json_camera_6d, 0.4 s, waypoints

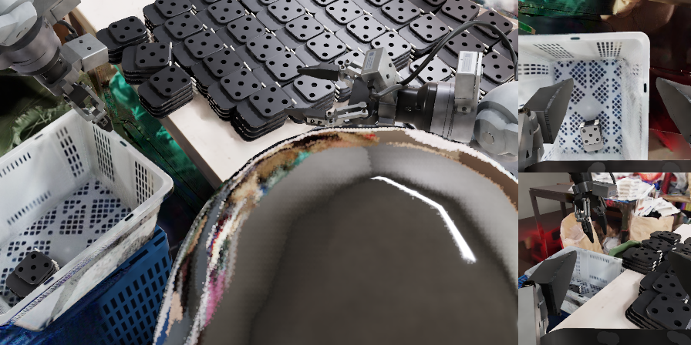R 51 -115 893, -96 -16 24, 27 -78 56, 78. L -263 -90 1012, 21 39 90, 72 56 -41, 71. Camera 827, 0 -58 -81
{"right": {"position": [0.051, -0.115, 0.893], "rotation": [-0.104, -0.600, -0.793, 0.271, -0.784, 0.558], "gripper": 0.078}, "left": {"position": [-0.263, -0.090, 1.012], "rotation": [0.664, -0.729, 0.168, 0.719, 0.560, -0.411], "gripper": 0.071}}

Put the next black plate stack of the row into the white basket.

{"right": {"position": [0.051, -0.116, 0.893], "rotation": [-0.103, -0.601, -0.793, 0.273, -0.784, 0.558], "gripper": 0.078}, "left": {"position": [-0.190, -0.157, 1.024], "rotation": [0.711, -0.694, 0.114, 0.664, 0.609, -0.433], "gripper": 0.072}}
